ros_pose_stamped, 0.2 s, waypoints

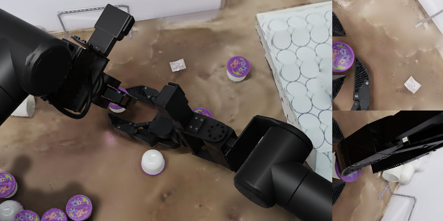R 521 78 20, 61 67 -42, 74 -67 1, 58. L 527 90 57, 26 -22 -94, -66 -75 -1, 59. Camera 157 61 828, 38 -8 -92, -19 -98 0
right_pose: {position: {x: 0.5207, y: 0.0783, z: 0.0200}, orientation: {x: -0.771, y: -0.342, z: -0.493, w: 0.214}}
right_gripper: {position: 0.0582}
left_pose: {position: {x: 0.5274, y: 0.0897, z: 0.0567}, orientation: {x: 0.920, y: -0.351, z: 0.162, w: 0.058}}
left_gripper: {position: 0.0594}

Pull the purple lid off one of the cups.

right_pose: {position: {x: 0.5263, y: 0.0854, z: 0.0136}, orientation: {x: -0.771, y: -0.343, z: -0.492, w: 0.215}}
right_gripper: {position: 0.0578}
left_pose: {position: {x: 0.5258, y: 0.0879, z: 0.0449}, orientation: {x: 0.920, y: -0.351, z: 0.162, w: 0.059}}
left_gripper: {position: 0.0583}
